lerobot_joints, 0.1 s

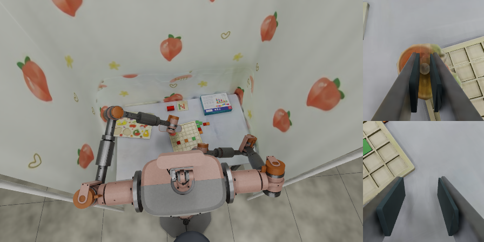R joints 141 -86 -160 -116 22 129 100, 301 -169 54, 48 -21 -85, -41 -91 -1, 34. L joints -15 102 39 -88 106 -58 77, 488 56 78, 52 4 -85, -9 -99 -10, 10. Camera -141 5 1346, 46 -2 -89, -8 -100 -2
{"right_j1.pos": 140.7, "right_j2.pos": -85.6, "right_j3.pos": -160.5, "right_j4.pos": -116.3, "right_j5.pos": 22.0, "right_j6.pos": 129.5, "right_j7.pos": 100.4, "right_grip.pos": 43, "left_j1.pos": -15.4, "left_j2.pos": 102.3, "left_j3.pos": 38.9, "left_j4.pos": -87.7, "left_j5.pos": 106.4, "left_j6.pos": -57.6, "left_j7.pos": 77.5, "left_grip.pos": 12}

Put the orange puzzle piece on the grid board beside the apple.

{"right_j1.pos": 140.7, "right_j2.pos": -85.6, "right_j3.pos": -160.5, "right_j4.pos": -116.3, "right_j5.pos": 22.0, "right_j6.pos": 129.5, "right_j7.pos": 100.4, "right_grip.pos": 43, "left_j1.pos": -11.3, "left_j2.pos": 105.5, "left_j3.pos": 35.3, "left_j4.pos": -80.5, "left_j5.pos": 106.7, "left_j6.pos": -55.8, "left_j7.pos": 81.7, "left_grip.pos": 4}
